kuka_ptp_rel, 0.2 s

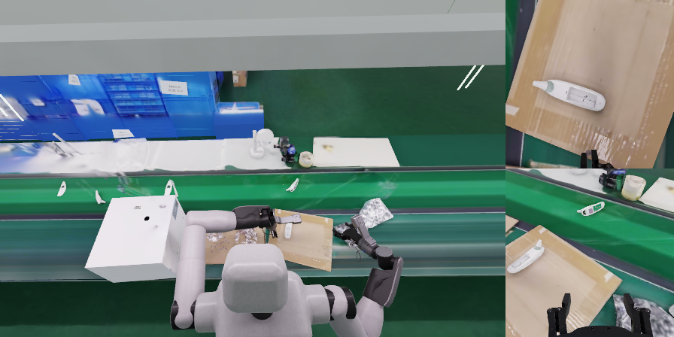R joints -23 25 49 -111 1 34 68, 365 -433 173, 77 29 -57, 38 -93 3, 70. L joints -87 3 114 -81 -77 51 -6, 408 -110 66, 15 -21 -97, -99 -9 -14, 6. Camera -108 16 1240, 64 -2 -77, -5 -100 -2

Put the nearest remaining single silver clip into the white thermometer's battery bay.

L: PTP_REL {A1 -1.02, A2 -3.12, A3 2.11, A4 3.37, A5 3.91, A6 -3.55, A7 -5.52}
L: GRIP(2.8)
